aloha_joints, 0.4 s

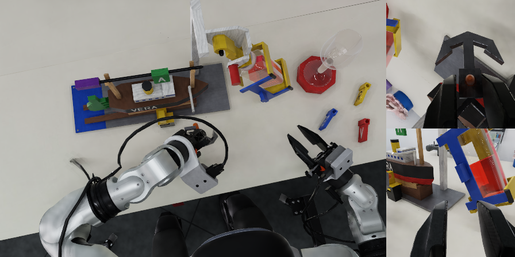R joints 28 -41 -8 -18 43 -20 32, 228 -194 129, 85 52 1, 52 -85 1, 22. L joints -62 53 -56 -32 29 9 -63, 264 5 117, 34 -46 -82, -29 78 -56, 18. Camera 142 39 844, 19 -4 -98, -19 -98 0
[-1.091, 0.920, -0.980, -0.558, 0.500, 0.149, -1.100, 0.22, 0.492, -0.722, -0.146, -0.311, 0.745, -0.351, 0.567, 0.27]

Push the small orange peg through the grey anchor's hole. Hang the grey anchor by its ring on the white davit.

[-1.161, 0.841, -1.162, -0.593, 0.877, 0.185, -1.189, 0.00, 0.492, -0.722, -0.146, -0.311, 0.745, -0.351, 0.567, 0.28]
